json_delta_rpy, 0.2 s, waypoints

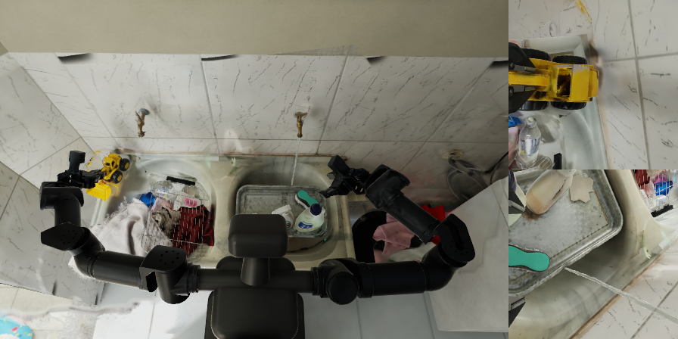R 414 -274 202, 31 53 -79, 87 -50 0, 79. L 477 686 147, 66 -17 -73, -26 -97 -1, 13. Camera -147 -4 1326, 49 1 -87, 2 -100 0

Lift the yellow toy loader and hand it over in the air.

{"right": {"position": {"x": 0.0, "y": 0.0, "z": 0.3}, "grip": 0.75}, "left": {"position": {"x": 2.4, "y": -3.1, "z": 2.0}, "rotation": {"roll": -0.3, "pitch": -0.4, "yaw": -0.3}, "grip": 0.00}}
